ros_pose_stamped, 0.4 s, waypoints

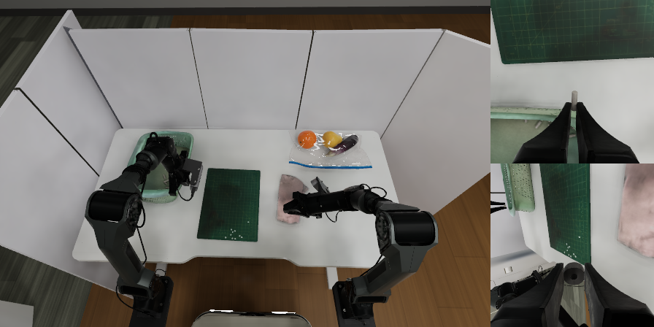R 256 -120 121, 9 80 -60, -8 -59 -80, 21. L 346 238 129, 2 -13 -99, -99 12 -4, 5. Camera -131 -2 993, 54 3 -84, 3 -100 -2
right_pose: {position: {x: 0.2558, y: -0.1197, z: 0.1206}, orientation: {x: -0.892, y: 0.057, z: -0.024, w: 0.448}}
right_gripper: {position: 0.0209}
left_pose: {position: {x: 0.3457, y: 0.2382, z: 0.1286}, orientation: {x: 0.661, y: -0.748, z: 0.054, w: 0.034}}
left_gripper: {position: 0.0046}

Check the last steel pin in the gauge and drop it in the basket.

right_pose: {position: {x: 0.2557, y: -0.1196, z: 0.1206}, orientation: {x: -0.891, y: 0.056, z: -0.023, w: 0.449}}
right_gripper: {position: 0.0000}
left_pose: {position: {x: 0.3652, y: 0.3136, z: 0.1262}, orientation: {x: 0.662, y: -0.749, z: 0.007, w: -0.008}}
left_gripper: {position: 0.0000}
